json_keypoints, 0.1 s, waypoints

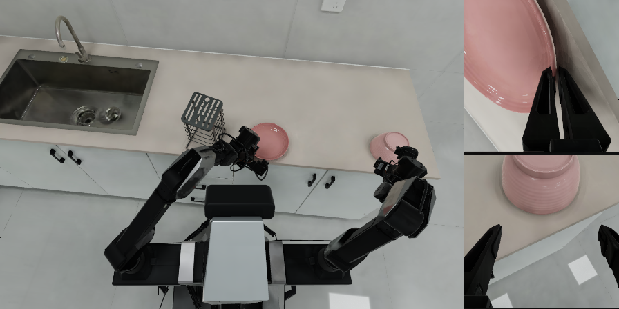R 300 -571 118, 69 -48 -54, -53 -84 7, 84. L 396 -85 19, 42 -44 -79, -55 57 -61, 4. Camera -134 22 988, 48 -2 -88, -1 -100 2
{"right": {"points": [217.3, -512.8, 182.9, 327.8, -526.9, 114.5, 272.5, -614.4, 121.9]}, "left": {"points": [345.5, -31.9, 114.0, 389.6, -77.6, 11.5, 403.0, -91.5, 26.3]}}

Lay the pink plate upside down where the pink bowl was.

{"right": {"points": [221.2, -482.4, 207.0, 328.4, -484.8, 133.5, 288.0, -575.7, 145.8]}, "left": {"points": [344.9, -31.3, 129.1, 391.1, -79.1, 28.7, 402.0, -90.4, 41.1]}}
